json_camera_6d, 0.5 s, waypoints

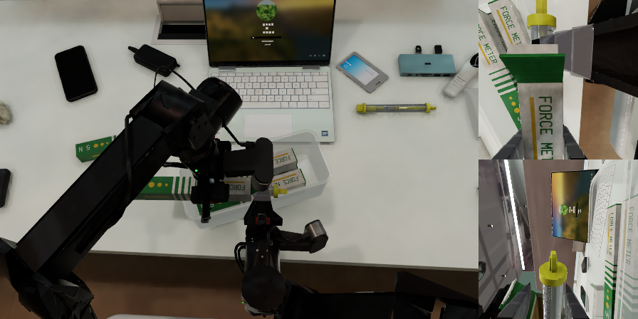R 41 59 734, 5 -90 44, 6 44 89, 31. L -32 47 733, 23 45 86, -3 89 -46, 32. Camera 850, -7 -45 -89
{"right": {"position": [0.041, 0.059, 0.734], "rotation": [0.997, 0.019, -0.072, 0.056, 0.444, 0.894], "gripper": 0.031}, "left": {"position": [-0.032, 0.047, 0.733], "rotation": [0.972, -0.079, -0.219, -0.031, 0.890, -0.455], "gripper": 0.032}}

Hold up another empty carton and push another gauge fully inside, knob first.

{"right": {"position": [0.055, 0.065, 0.738], "rotation": [0.997, -0.061, -0.049, 0.071, 0.449, 0.891], "gripper": 0.032}, "left": {"position": [-0.031, 0.047, 0.733], "rotation": [0.972, -0.079, -0.220, -0.030, 0.890, -0.455], "gripper": 0.026}}
